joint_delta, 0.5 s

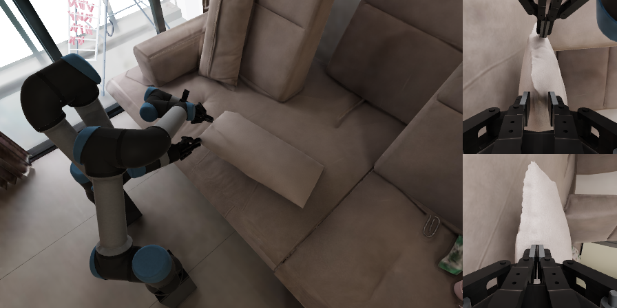R joints -138 -54 84 -102 -159 11, 550 121 507, 55 -77 -34, 32 -19 93, 1. L joints -260 -88 157 -198 -21 -135, 412 35 530, 96 -5 -28, 27 -8 96, 20. Camera 61 -579 1479, 37 41 -83, 74 -67 0

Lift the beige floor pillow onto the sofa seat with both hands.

R503500500498500498540 L497491502522505501540
